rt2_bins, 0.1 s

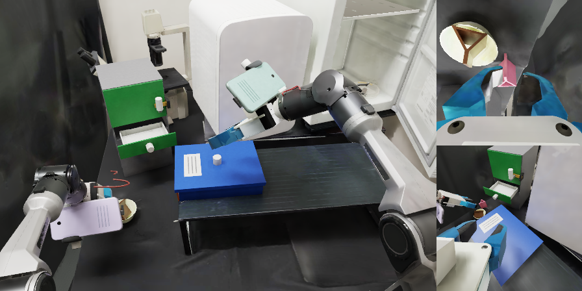R 386 -47 300, 56 58 -59, 72 -70 -1, 52. L 434 307 77, 54 9 -84, -14 99 1, 29. Camera -219 32 744, 79 -9 -61, -12 -99 -1

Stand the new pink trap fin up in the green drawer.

0 128 128 128 128 128 128 156 128 128 129 128 127 129 199
